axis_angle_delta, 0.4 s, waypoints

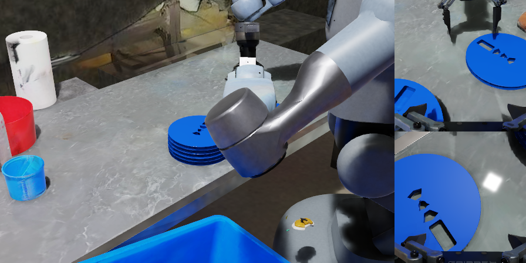R 273 -418 43, -8 37 -93, 98 22 0, 103. L 281 -203 93, 5 -74 -67, -100 -6 0, 103. Camera 251 1018 742, 11 -86 -50, -99 -13 0

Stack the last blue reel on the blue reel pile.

right position: -2.7 -3.6 -0.9; rotation: -0.31 -0.03 0.95 4.8; gripper: 10.3
left position: -4.3 -4.6 -2.5; rotation: -0.37 -0.11 -0.92 2.0; gripper: 10.3
